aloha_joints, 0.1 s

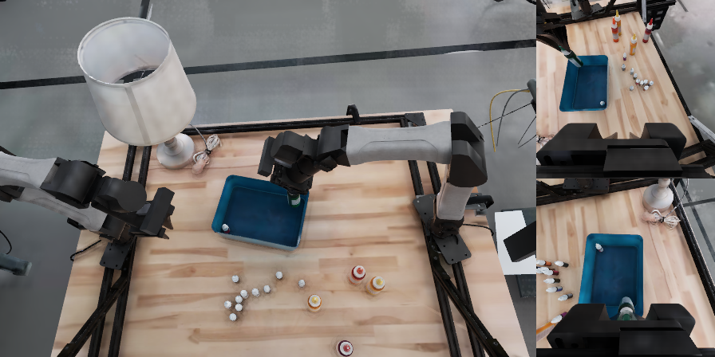R joints -29 102 86 -44 0 0, 77 -56 148, 9 49 -87, 98 -19 -1, 18. L joints -1 57 63 -62 1 0, -57 252 222, -16 -55 -82, -96 26 1, 22. Camera -315 -61 1001, 45 8 -89, 0 -100 -9
[-0.024, 0.986, 1.101, -1.076, 0.013, 0.001, 0.30, -0.514, 1.783, 1.503, -0.774, -0.007, 0.002, 0.25]

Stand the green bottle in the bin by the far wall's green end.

[-0.024, 0.986, 1.101, -1.076, 0.013, 0.001, 0.30, -0.537, 1.782, 1.395, -0.675, -0.014, 0.000, 0.00]
